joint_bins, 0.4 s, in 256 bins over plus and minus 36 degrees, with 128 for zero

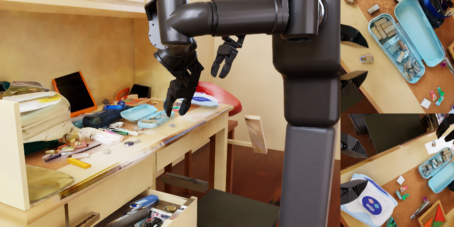R joints 45 -95 -49 -116 -46 47 55, 427 -349 338, 21 40 -89, 89 -46 0, 45. L joints -91 39 -104 -112 122 33 47, 453 19 233, 41 -29 -87, -57 -82 0, 47. Camera -146 1137 528, 47 -85 -23, -88 -48 0

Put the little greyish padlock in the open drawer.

128 128 128 128 128 128 128 124 134 121 125 139 120 125 122 128
